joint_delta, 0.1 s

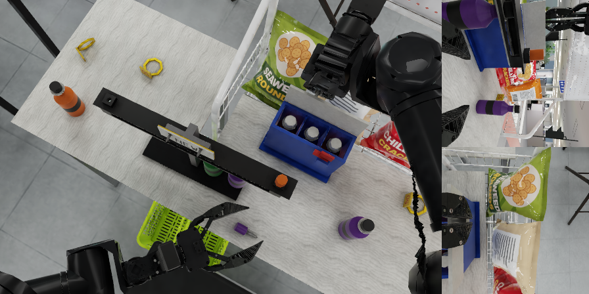R joints -96 -5 95 -46 -165 45 -73, 584 3 222, 20 -1 -98, -3 -100 0, 6. L joints 25 37 -36 -117 9 -12 6, 304 -6 109, 75 -65 -12, -65 -76 0, 73. Camera 208 27 975, 23 12 -96, 46 -89 0

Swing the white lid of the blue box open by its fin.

R498495499488504493500515 L500500500500500500500501
